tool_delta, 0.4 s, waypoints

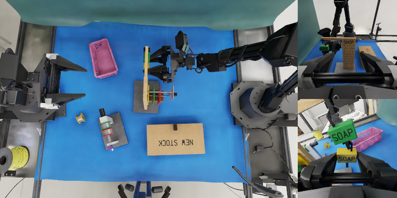R -3 639 255, -99 11 -2, 2 33 94, 43. L -190 480 140, 100 6 0, 0 -1 -100, 65. Camera 771, 1 98 19, 100 -1 0

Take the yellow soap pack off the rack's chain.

R504510498500500500489 L500500500
